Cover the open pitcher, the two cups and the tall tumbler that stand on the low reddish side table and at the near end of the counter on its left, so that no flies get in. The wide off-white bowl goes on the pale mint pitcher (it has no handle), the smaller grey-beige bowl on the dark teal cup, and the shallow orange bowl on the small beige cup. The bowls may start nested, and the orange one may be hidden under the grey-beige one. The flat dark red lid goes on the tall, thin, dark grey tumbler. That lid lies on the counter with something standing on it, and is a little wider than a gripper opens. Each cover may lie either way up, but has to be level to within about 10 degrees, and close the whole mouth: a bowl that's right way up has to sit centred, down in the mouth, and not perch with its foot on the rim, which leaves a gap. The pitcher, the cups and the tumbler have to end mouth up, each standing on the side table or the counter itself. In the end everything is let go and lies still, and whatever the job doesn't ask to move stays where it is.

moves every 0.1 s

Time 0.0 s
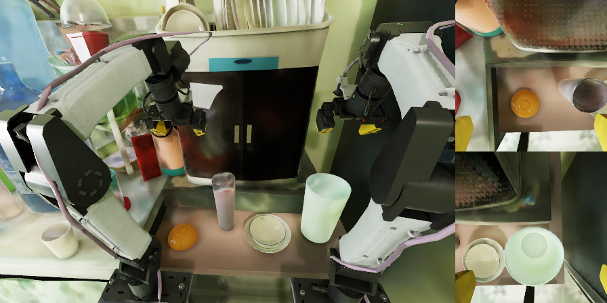C531 R576563376502589546600501495094 L465564383503590544600502491094

L499509499
L498518497499500500500
L495536494498500499500
L494545493499500499500
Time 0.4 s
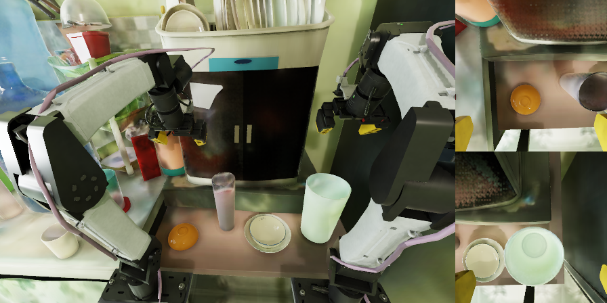C531 R576563376502589546600501495094 L464574381502592539600502490094

L492554490498500499500
L491557490498500499500
L492550492498500499500
L494542494499500499500
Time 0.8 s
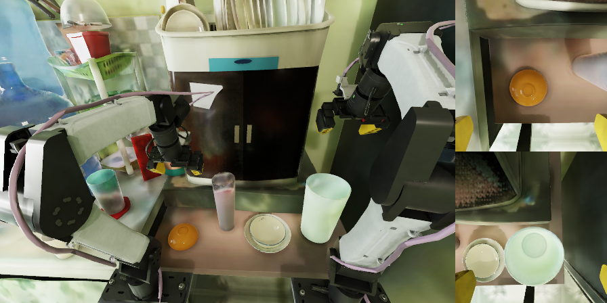C531 R576563376502589546600501495094 L460595375500595530600503492094

L496534499501501498500
L497533501502501498500
L495543499501501498500
L495552497499501498500
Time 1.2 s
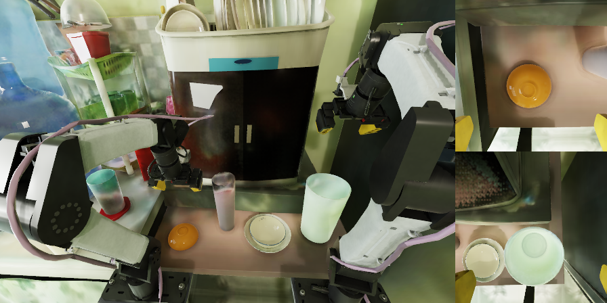C531 R576563376502589546600501495094 L458610372500596527600502492094

L494551495498501499500
L496543498499501499500
L498536504
L499534506
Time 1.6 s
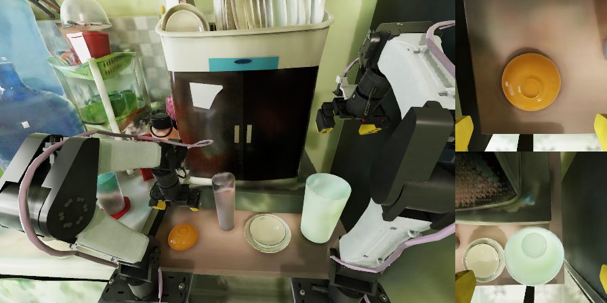C531 R576563376502589546600501495094 L456624369500598522600502492094

L498538505501500499500
L498543503
L498539499499500499500
L498532496498501500500
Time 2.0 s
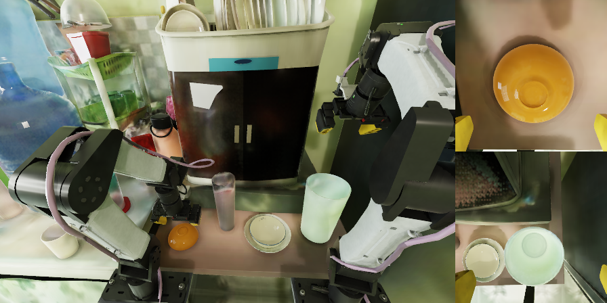C531 R576563376502589546600501495094 L455640366499598518600502492094

L500515502
L500506504
L500501503
hold
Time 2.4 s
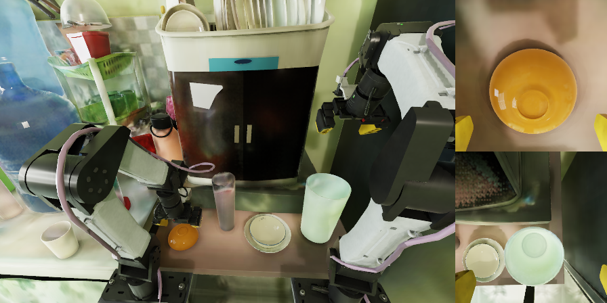C531 R576563376502589546600501495094 L455642368500598520600502492094

L499501498
L499501497
L499501497
L499501496
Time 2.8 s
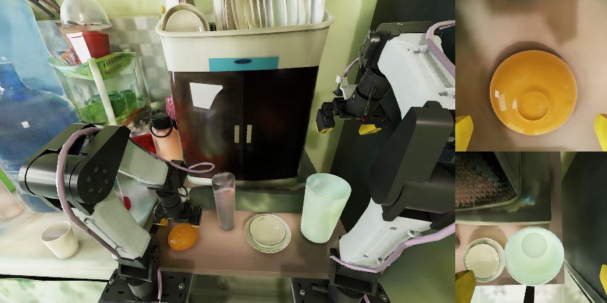C531 R576563376502589546600501495094 L455642368500598520600502491094

L499501497
L500501497
L500501498
hold
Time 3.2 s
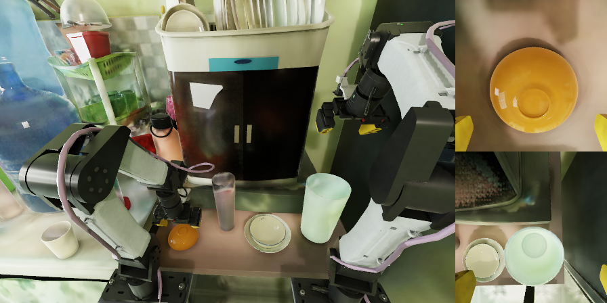C531 R576563376502589546600501495094 L455643367500598519600502491094

hold
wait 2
L501509502501499500500
L502517504
L501523503
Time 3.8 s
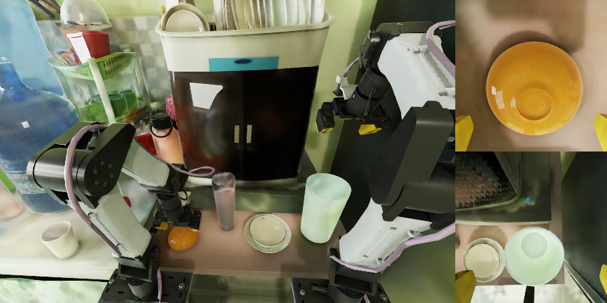C531 R576563376502589546600501495094 L455647366499599515600502491094

L501521505
L501511509505499499500
L502503511505499499500
L502498512505499499500
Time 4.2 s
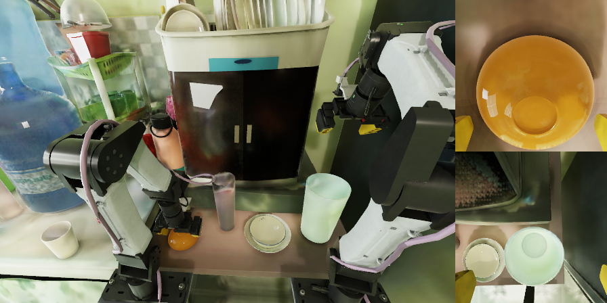C531 R576563376502589546600501495094 L455651365499599516600502491094

L502497509504499499500
L502498507503499499500
L502498506
L502498505502499499495
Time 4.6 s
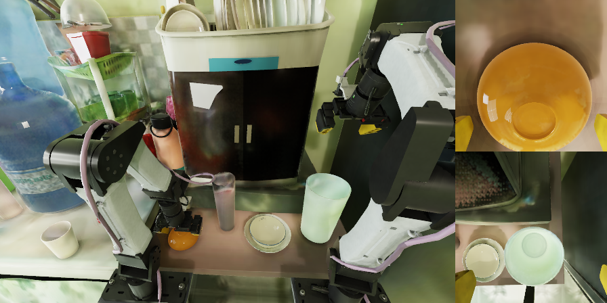C531 R576563376502589546600501495094 L455651366500598517600502491093

L501498504501499500495
L501499503501499500490
L500499503501499500490
L500499503501499500490
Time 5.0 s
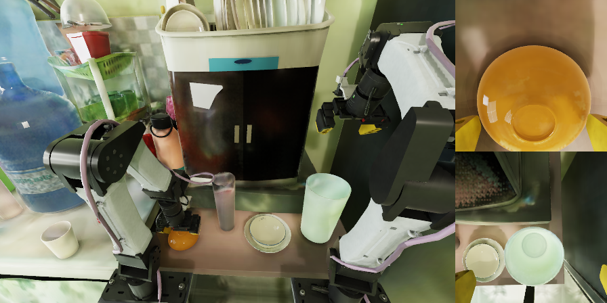C531 R576563376502589546600501495094 L455651367500598518600502492080

L500499502501500500490
L500499501500500500490
L500499501500500500490
L500499501500500500490
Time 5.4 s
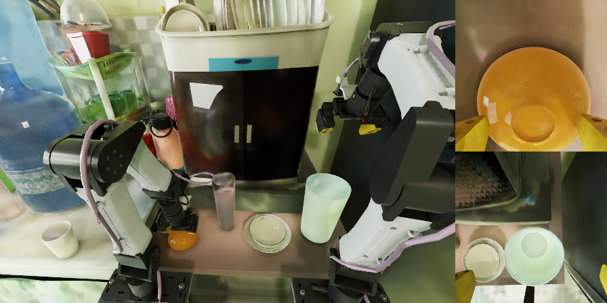C531 R576563376502589546600501495094 L455651367500598518600501493065

L500499501500500500490
L500500500500500500490
L500500499500500500490
L500500499500500500495
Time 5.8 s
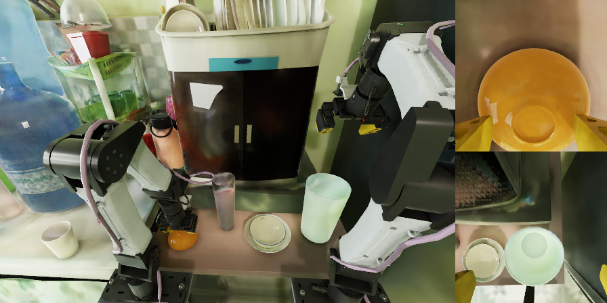C531 R576563376502589546600501495094 L455651367500598519600501493061

L500500500500500500495
L499490497498500500495
L499480494497500501505
L500470498499500500500
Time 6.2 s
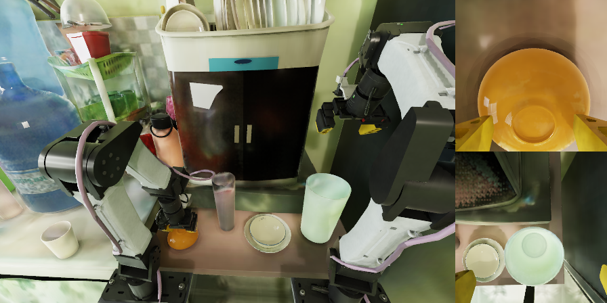C531 R576563376502589546600501495094 L455647367500598518600501493061

L500468501501500500500
L499480498
L499492494
L499499492497500501500
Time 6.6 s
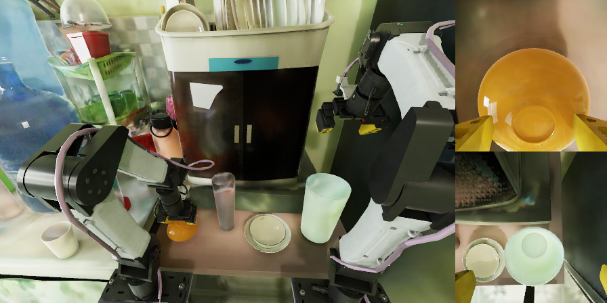C531 R576563376502589546600501495094 L455641368500598519600501493061

L499499495
L499499498
hold
L500498501
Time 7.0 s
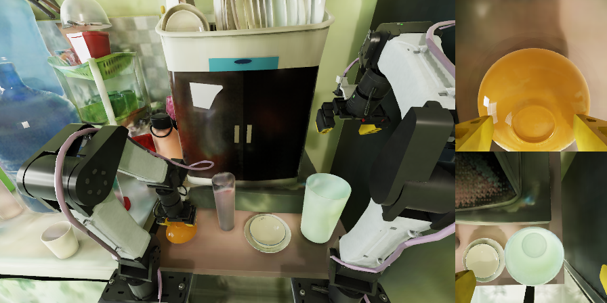C531 R576563376502589546600501495094 L455641367500598518600501493061

hold
hold
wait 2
L495491492497502500500
L489482484494503501500
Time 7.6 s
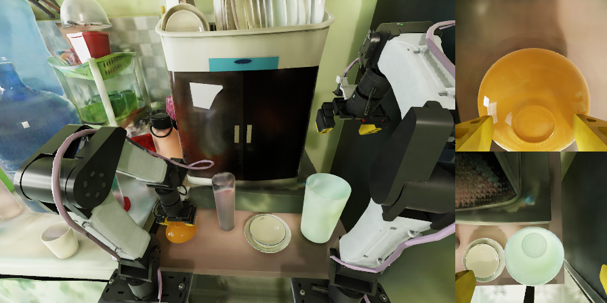C531 R576563376502589546600501495094 L455640367500598518600502493061

L481462477493507501500
L474449471491511501500
L465443471493513500500
L459444471494515499500
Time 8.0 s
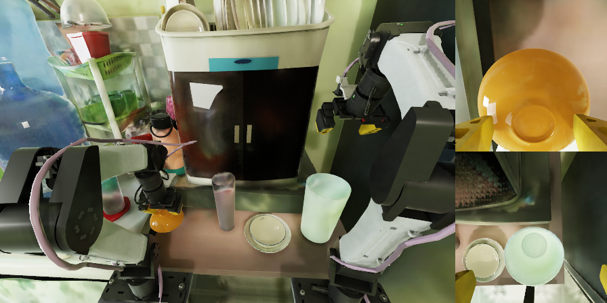C531 R576563376502589546600501495094 L444622364499598520600503492061

L451452470494513498500
L449457473496512498500
L454465476497512498500
L461471480497512498500
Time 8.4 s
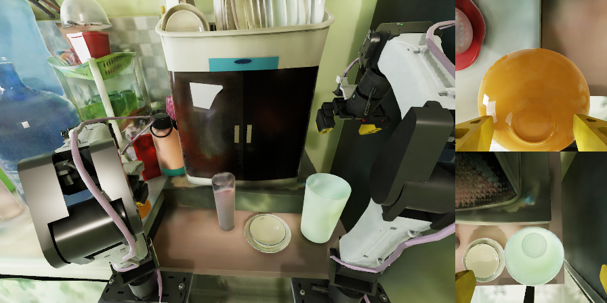C531 R576563376502589546600501495094 L423606358496598520600505494061

L463476481497513497500
L461476481497512496500
L451474481499510496500
L444473481500509497500
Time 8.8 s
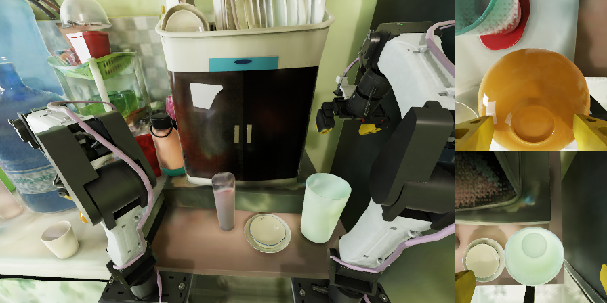C531 R576563376502589546600501495094 L405596351496598517600505494061

L446480482501507496500
L452487483501506496500
L465498488501506495500
L473505491501505495500
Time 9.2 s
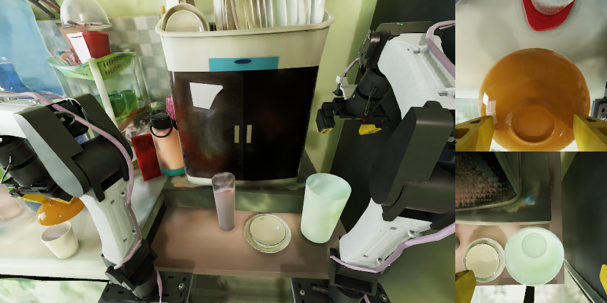C531 R576563376502589546600501495094 L387592345496599516600505495061

L475516494502505495500
L471523494502503496500
L479528497502503497500
L487529501503503499500
